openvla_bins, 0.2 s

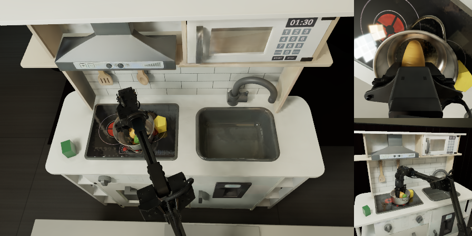R -127 32 770, -3 54 84, 86 -41 30, 35. Camera 724, -6 -49 -87

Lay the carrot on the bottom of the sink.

130 118 114 143 142 124 100
